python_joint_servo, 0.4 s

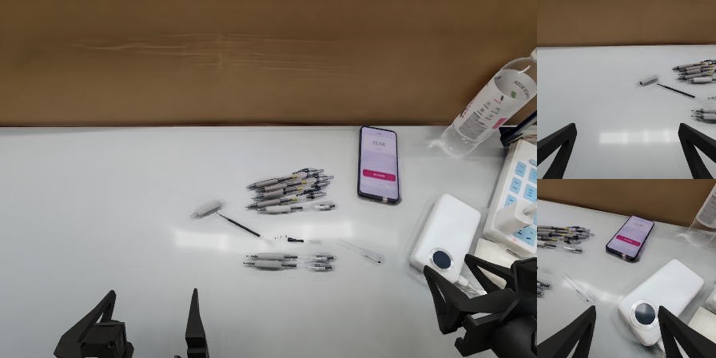R joints -2 6 6 -103 -3 5 44, 462 -170 83, 86 13 -49, 19 -98 7, 60. L joints -5 -5 1 105 5 -1 -32, 440 225 79, 93 -2 -37, -2 -100 -1, 99. Camera 384 106 485, 48 -7 -87, -5 -100 5
right.servo_j([-0.033, 0.100, 0.100, -1.800, -0.050, 0.090, 0.761])
right.gripper.move(0.060)
left.servo_j([-0.085, -0.082, 0.017, 1.827, 0.080, -0.018, -0.553])
left.gripper.move(0.099)

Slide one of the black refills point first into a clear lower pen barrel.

right.servo_j([-0.149, 0.095, 0.195, -1.734, -0.065, 0.186, 0.913])
right.gripper.move(0.031)
